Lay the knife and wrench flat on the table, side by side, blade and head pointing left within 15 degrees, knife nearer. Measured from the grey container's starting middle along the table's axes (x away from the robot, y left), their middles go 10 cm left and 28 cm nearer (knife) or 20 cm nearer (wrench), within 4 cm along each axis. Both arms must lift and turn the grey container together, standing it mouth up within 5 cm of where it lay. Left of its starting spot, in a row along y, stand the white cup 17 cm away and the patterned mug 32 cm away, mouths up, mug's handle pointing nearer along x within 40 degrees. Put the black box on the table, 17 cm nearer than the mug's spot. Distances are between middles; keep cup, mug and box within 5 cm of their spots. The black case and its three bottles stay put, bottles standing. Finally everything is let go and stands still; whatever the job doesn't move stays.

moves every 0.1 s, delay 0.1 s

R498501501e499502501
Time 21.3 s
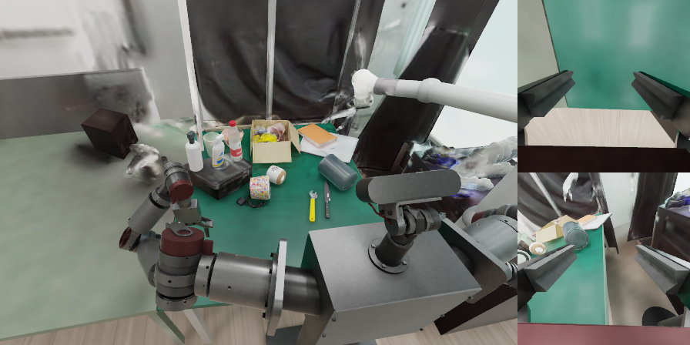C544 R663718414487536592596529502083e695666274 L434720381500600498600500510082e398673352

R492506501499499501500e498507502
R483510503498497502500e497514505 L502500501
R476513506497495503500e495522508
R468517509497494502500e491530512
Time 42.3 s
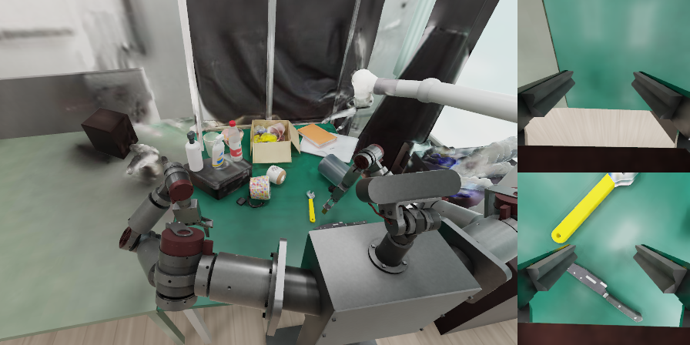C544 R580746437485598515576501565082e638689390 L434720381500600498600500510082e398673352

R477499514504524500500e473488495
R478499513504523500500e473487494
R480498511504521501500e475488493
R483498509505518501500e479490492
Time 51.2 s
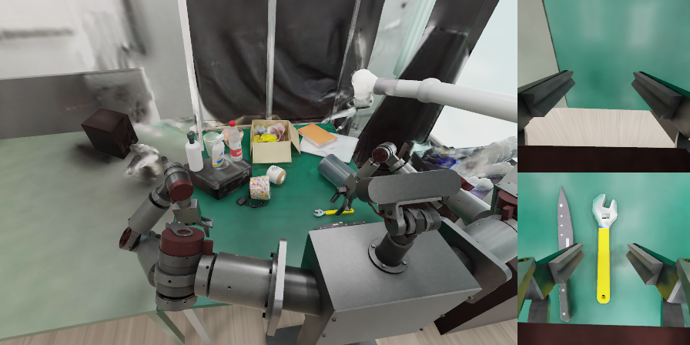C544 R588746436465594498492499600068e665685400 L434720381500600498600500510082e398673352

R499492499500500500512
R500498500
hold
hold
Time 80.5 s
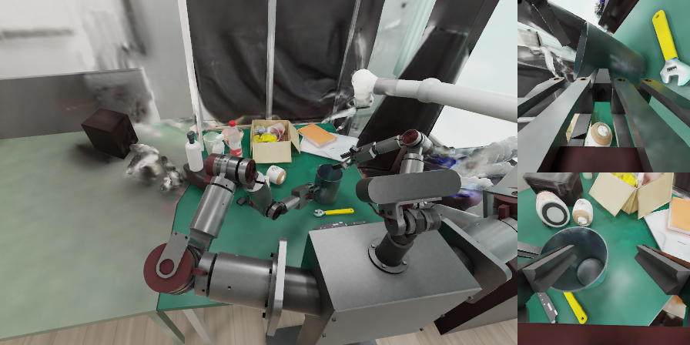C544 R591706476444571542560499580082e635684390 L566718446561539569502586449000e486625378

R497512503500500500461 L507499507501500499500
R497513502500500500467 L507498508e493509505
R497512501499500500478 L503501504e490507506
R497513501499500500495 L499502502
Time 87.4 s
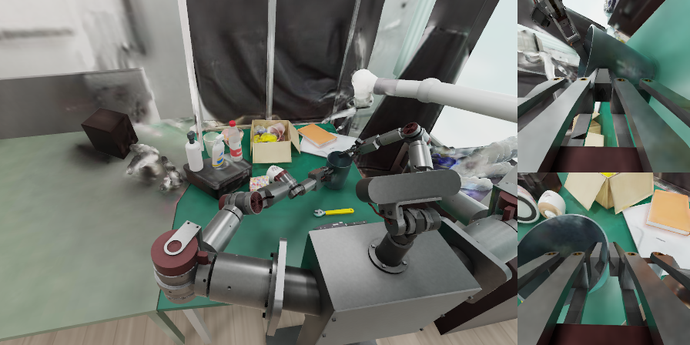C544 R607715501444572541559500580010e654673404 L588717474562533571504589455000e490657374

L497497499e494496504
L497499498
L496499499
R500500500500500500533 L498498500
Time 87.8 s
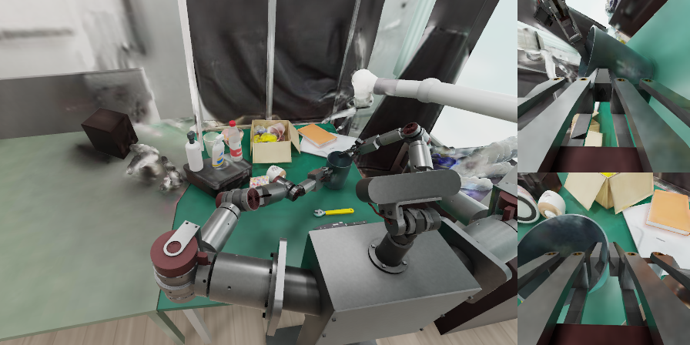C544 R607715501444572542559500580010e654673404 L587716473562533571506588454000e487655376

R500500500500500500533
R500500500500500500527
R500500500500500500508
hold
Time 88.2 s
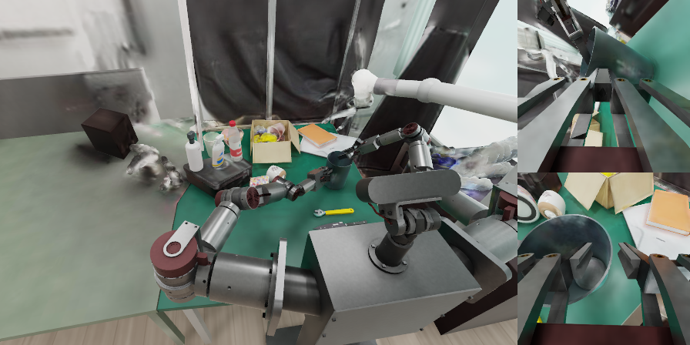C544 R607715501444572541559500580041e654673404 L587716473562533572507588454000e487654376

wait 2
R501494500 L498496498
R502489499 L497491496
R503486498 L495486497
R503486498 L496486497
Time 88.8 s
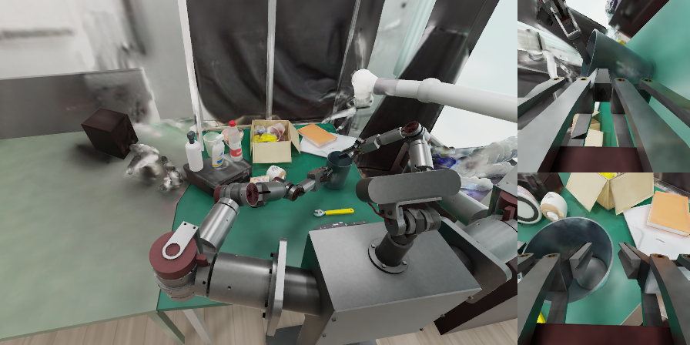C544 R607713500444572541559500581041e654672404 L586714471562533571506588453000e486649377

R503487499 L495486497501499500540
R503487499 L496486497501500500540
R503486498500500500540 L496486497500500500540e491487505
R503486499501500500540 L495487497500500500540e491488504
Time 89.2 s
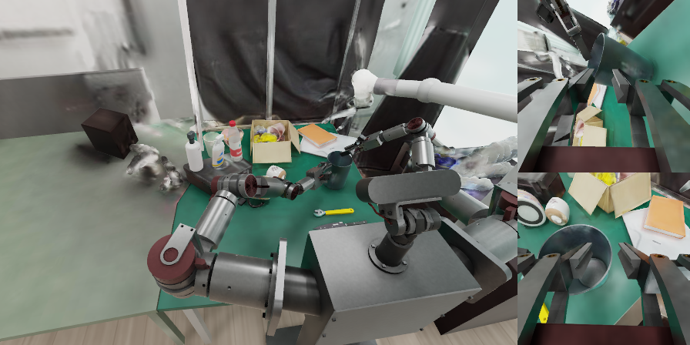C544 R608708500444572541559500581047e654671405 L585709469561533572505589454035e485642379

R502492500501500500529 L497493499499499499540
R500498500500501500511 L499497501500500500528
L500499500500500500512
hold
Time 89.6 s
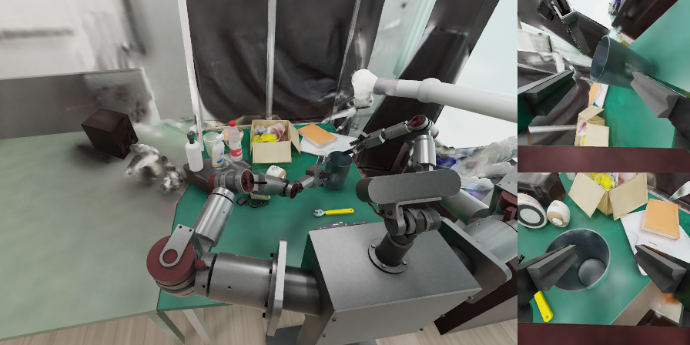C544 R609705500444571542560499580081e654670405 L584706469561533572506589454081e484639380

hold
hold
hold
L493499505502499499500e496502502
L475494520505497499500e488502505
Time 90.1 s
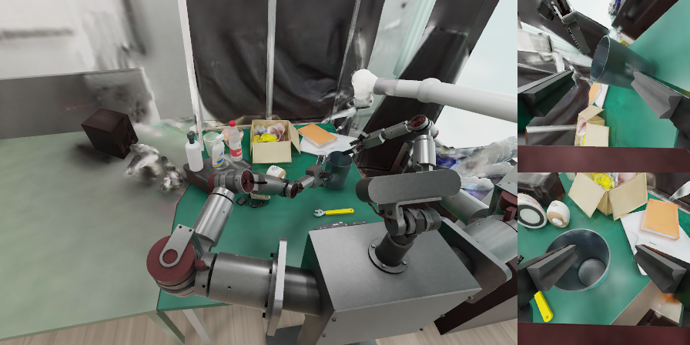C544 R609705500444571542560499580081e654670405 L583706469561532572506589455082e483639380

L451487537509495499500e477500509
L427483547513493499500e466501512
L411481546514493499500e457501513
L399482540515495499500e448502512
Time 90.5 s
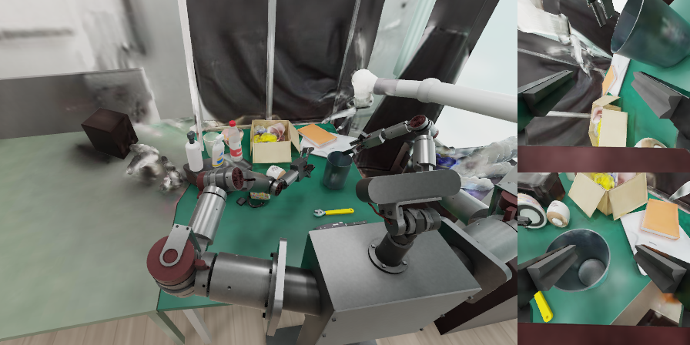C544 R609705500444571542560499580081e654670405 L561699484556519580512594469082e473639383

L395485527514497499500e443504509
L396490510512499498500e439504504
L401497494509501498500e439505499
L407503479506503497500e440506494
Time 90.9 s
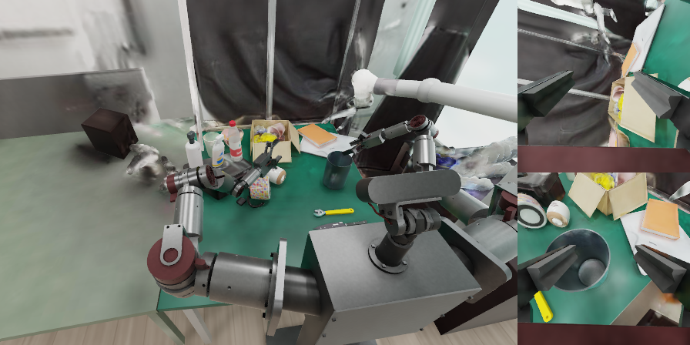C544 R609705500444571542560499580081e654670405 L520693493555502584516598488082e450641387

L418506469503505496500e444506490
L431508462501505495500e451506488
L445508462499504495500e460506487
L460506469498504495500e470504489
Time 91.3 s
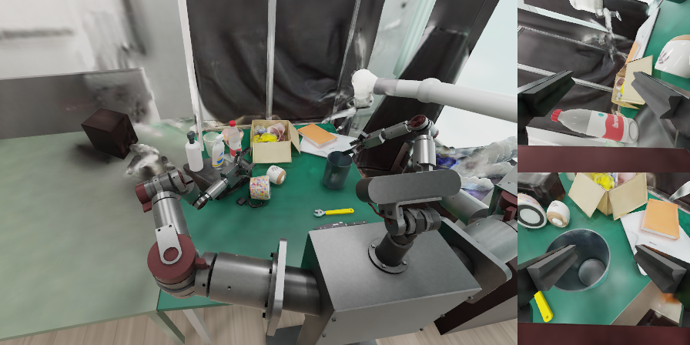C544 R609705500444571542560499580081e654670405 L489696480561495579522597490082e429643384

L477503482499502497500e483503493
L490502493e493502497
L497500499
hold
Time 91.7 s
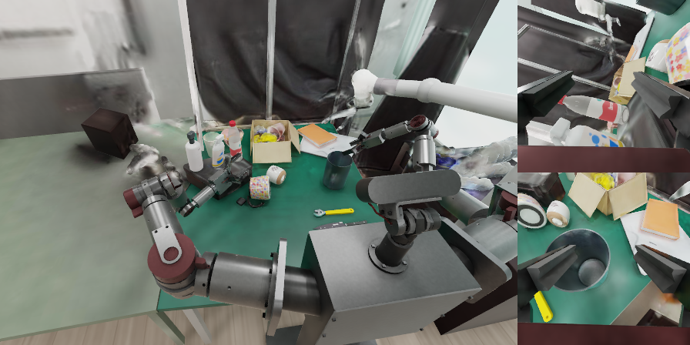C544 R609705500444571542560499580081e654670405 L481697473563494577525596488082e422644381

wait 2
L498511501499500501500e503507501
L493538502496500503500e511523502
L492564499494501504500e519542502
L500575492493502504500e523553498
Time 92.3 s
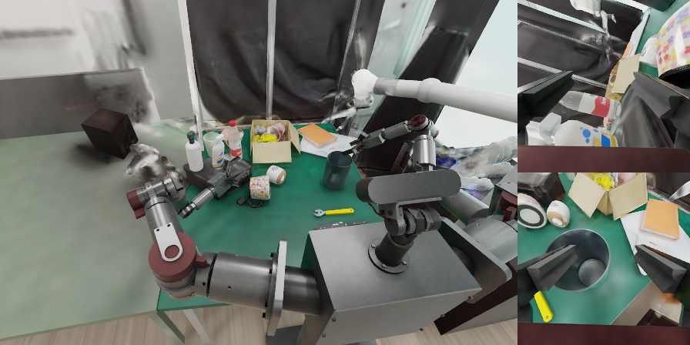C544 R609705500444571542560499580081e654670405 L478707474563498578523596484082e424649381

L508567486494503503500e521550494
L510545487496504501500e515536493
L506520492e506517496
L502507497
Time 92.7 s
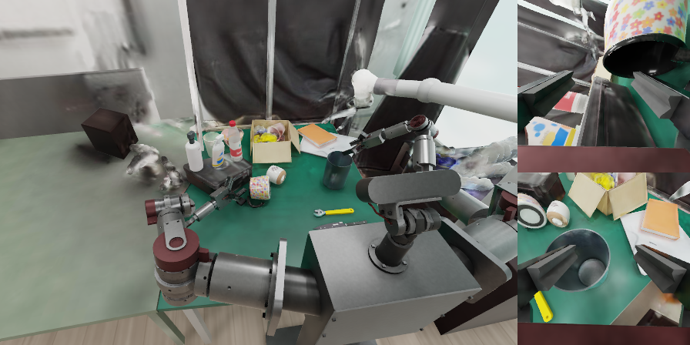C544 R609705500444571542560499580081e654670405 L480729470566505575519595477082e431666380

hold
hold
hold
hold
L504499503500501500460
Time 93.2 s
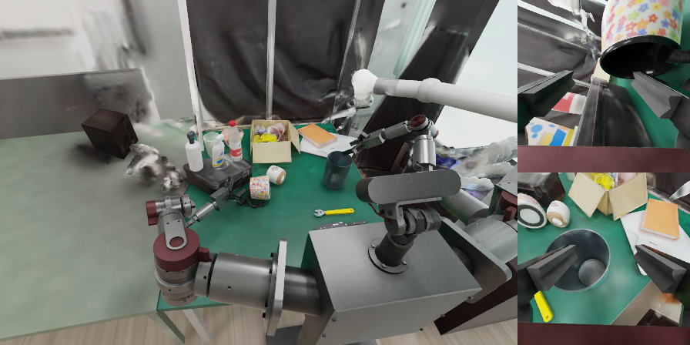C544 R609705500444571542560499580081e654670405 L480729470566505575519595477082e432667380

L508498506500502500460
L511499506500501500471
L512500505500501500490
L512499504
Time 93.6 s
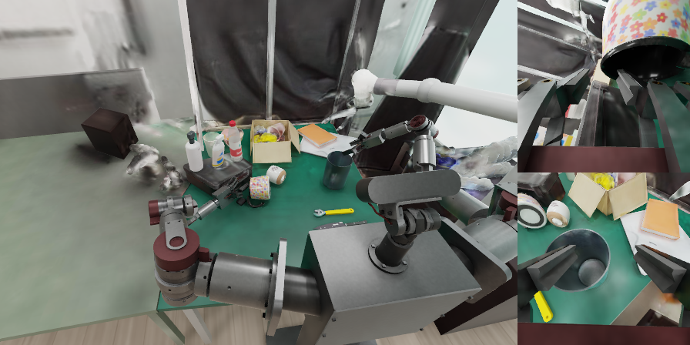C544 R609705500444571542560499580081e654670405 L483729472567505574519595476043e433667380

L513499503
L513499503
L513499503
L508499502500500500460
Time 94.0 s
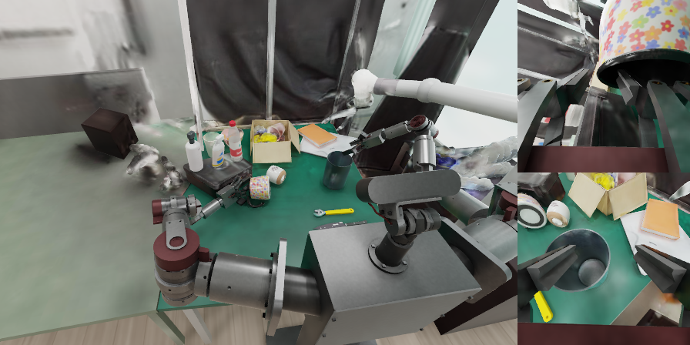C544 R609705500444571542560499580081e654670405 L488729473568505573518595476043e436668380

L503499501500500500460
L500499501501500500472
L500500500501500500491
L501501499500500501493
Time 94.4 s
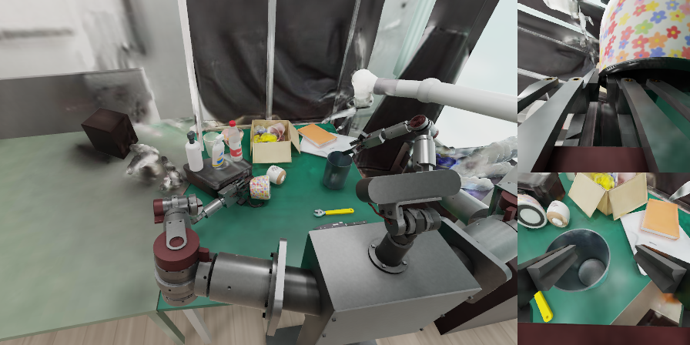C544 R609705500444571542560499580081e654670405 L489729474568505573519595476009e437667381

L500500500500500500493
L500499501500500500493
L500494500
L500487500
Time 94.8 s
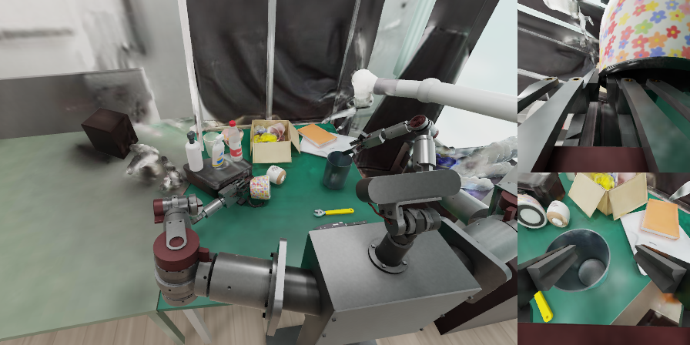C544 R609705500444571542560499580081e654670405 L490729474568505574518595476009e437667381

L500489501
L499489502
L500486501
L500488501
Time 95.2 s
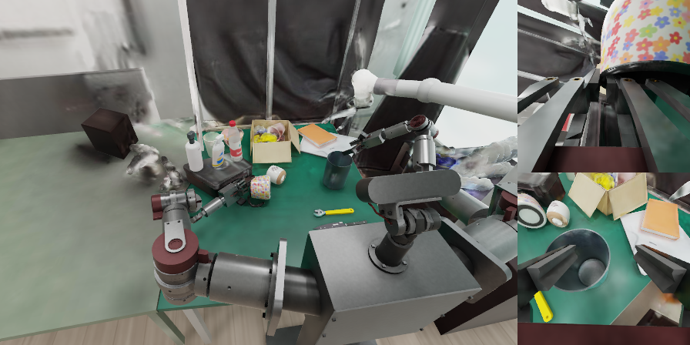C544 R609705500444571542560499580081e654670405 L490726473568507573517595475008e436662382

L500487502
L499486501
L499488502
L500488502
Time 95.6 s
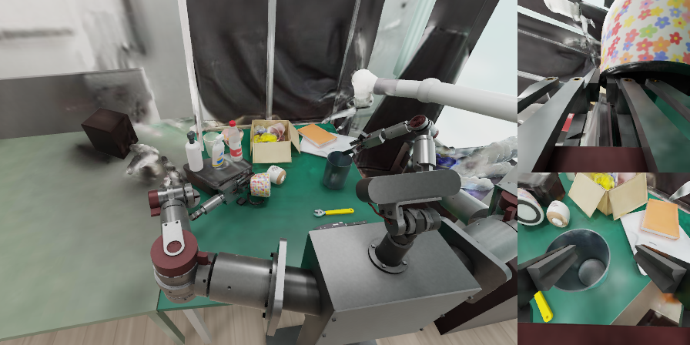C544 R609705500444571542560499580081e654670405 L490722473568507573517596476008e435657384

L500485501
L500488501
L500488502
L500486501
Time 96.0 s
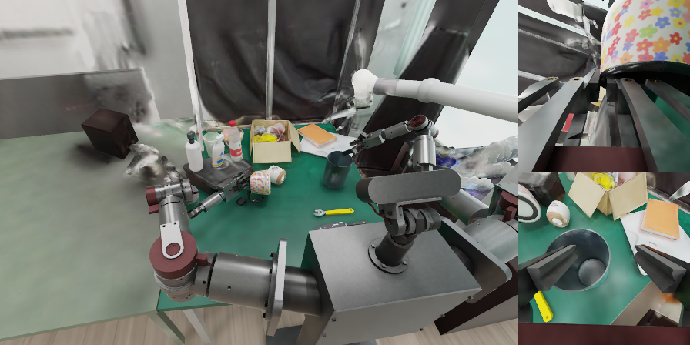C544 R609705500444571542560499580081e654670405 L490717473568506573517596476008e434653384

L500488501
L500488501
L500486501
L500487502
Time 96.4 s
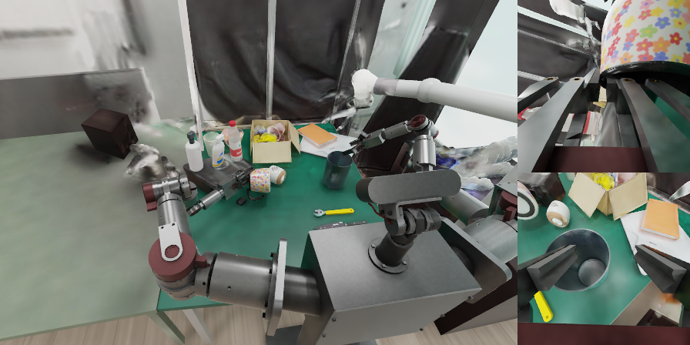C544 R609705500444571542560499580081e654670405 L490713473568506573517596476008e433649385

L500493502
L500498500
hold
hold
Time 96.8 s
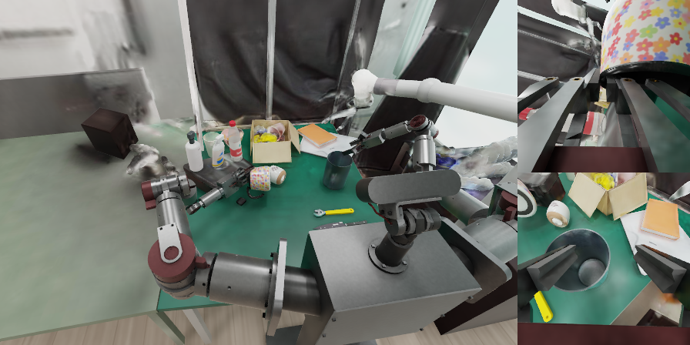C544 R609705500444571542560499580081e654670405 L490711473568506573517596476008e433646385

hold
hold
hold
L500498501e500501500
L502495504502499500494e502500500
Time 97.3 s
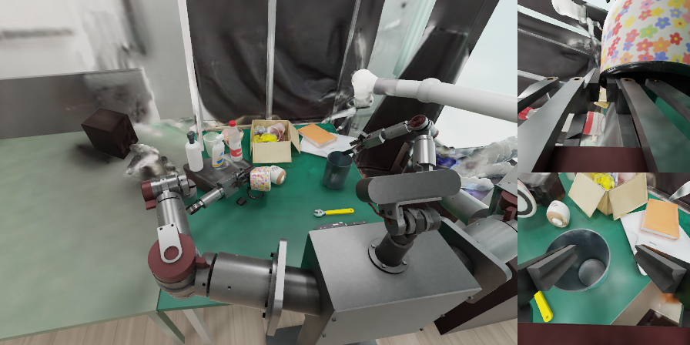C544 R609705500444571542560499580081e654670405 L490711473568506573517595476008e433646385

L505489508504498500494e505500501
L507484511505496500494e507498502
L509480513507495500494e509496502
L509477515508493500494e511496503
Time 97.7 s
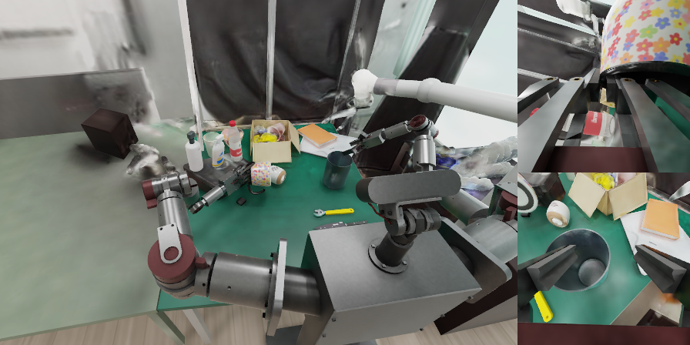C544 R609705500444571542560499580081e654670405 L492706477564501577518597483008e435645386

L510473517508492501494e513494503
L510471518508491501494e515491503
L510471518508489502494e517492503
L509474517507488502494e518491503
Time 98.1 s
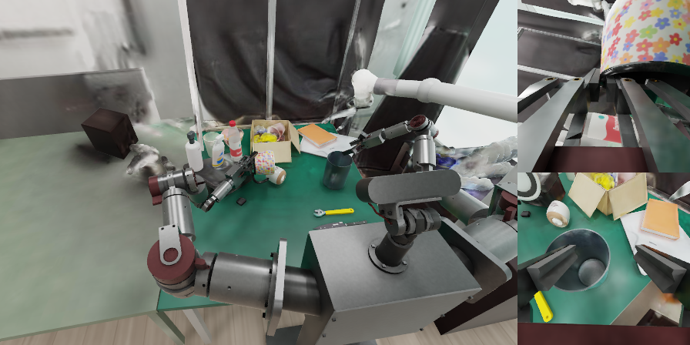C544 R609705500444571542560499580081e654670405 L495695485554493584517599498008e440642387

L508475516506487503494e520491502
L507479513505486505494e521489502
L506483510503486506494e522488501
L505489507501486507494e522488500
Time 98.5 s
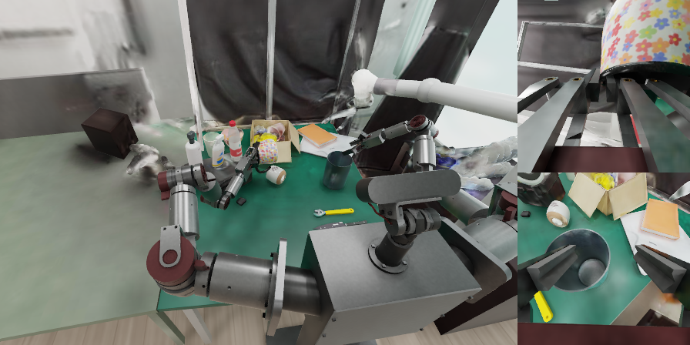C544 R609705500444571542560499580081e654670405 L497685491537488592509599510008e448638387

L504495504498486509494e523487499
L503502500496486511494e523487498
L503508495494487512494e523488497
L504515489492487513494e524488496
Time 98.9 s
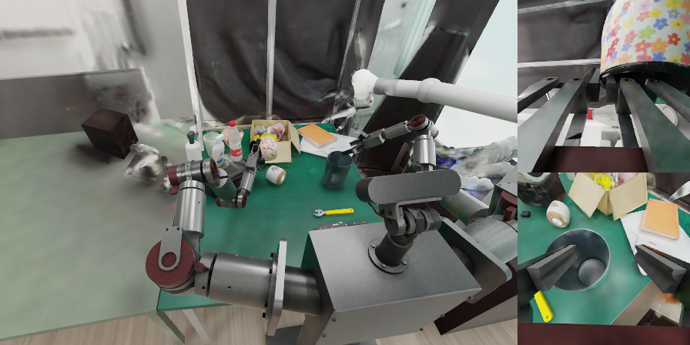C544 R609705500444571542560499580081e654670405 L498685492517495598490599507008e457633387

L504520484490489514494e524488495
L504525479488491515494e523487494
L502528474486492517494e523487493
L500531469485493518494e522488493
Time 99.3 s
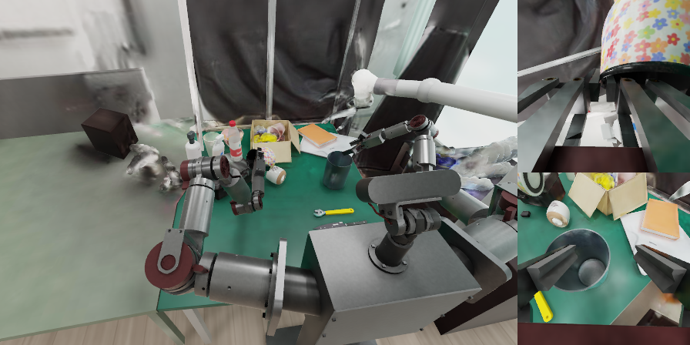C544 R609705500444571542560499580081e654670405 L497694485500513599468594488008e467628385

L499532464484494518494e522489492
L500533460483496519494e521490491
L497533458483498519494e520490491
L495532456483499518494e519491491
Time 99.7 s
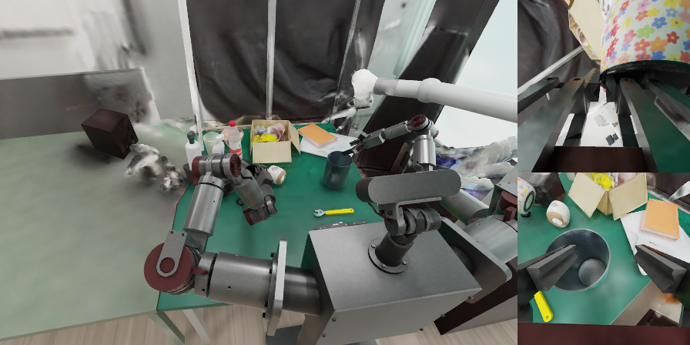C544 R609705500444571542560499580081e654670405 L496708469485534593445575464008e476624381

L492529455483500518494e517492491
L491526455484501517494e515492491
L490523456484502517495e515493491
L489520458485502516495e514494492
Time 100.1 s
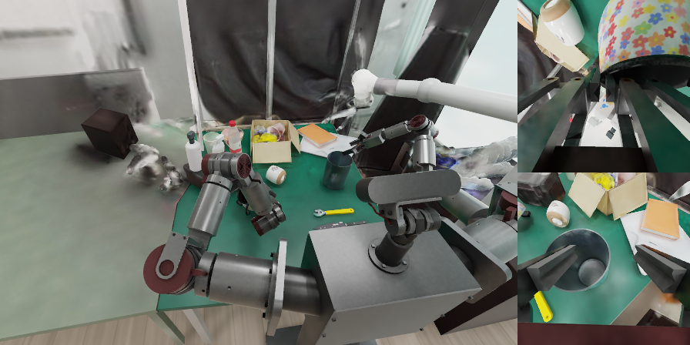C544 R609705500444571542560499580081e654670405 L492720450474550583428547449007e482621378

L489516462487502513495e512495492
L490514466489502511495e510496493
L491510472491502510495e509497494
L492508477492502509495e507498495
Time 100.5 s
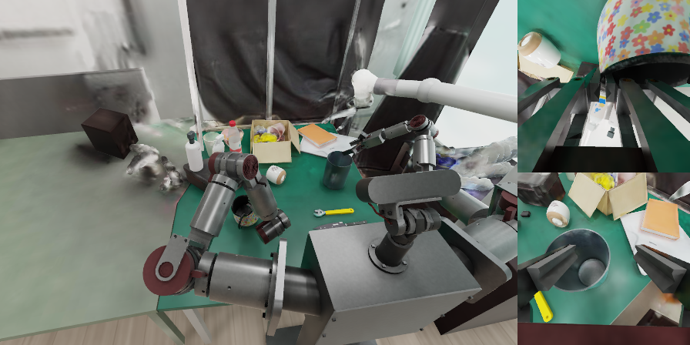C544 R609705500444571542560499580081e654670405 L487727435466558574420523445007e487619375

L494505484494502506495e504498497
L497502491497501503495e502498498
L499501497e501500499
hold
